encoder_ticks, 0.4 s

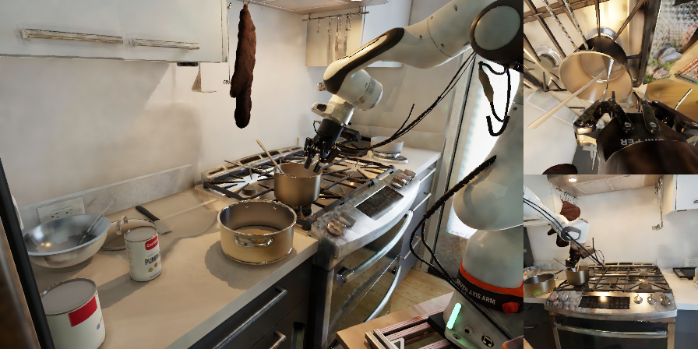R joints 1 -7 9 -127 34 118 -116, 485 196 174, -8 48 -87, -95 -29 -8, 42. Camera -367 687 481, 89 -33 -33, -34 -94 1
2061,1971,2149,605,2440,3388,727,42

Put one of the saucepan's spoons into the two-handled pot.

2075,1956,2195,634,2391,3414,911,42
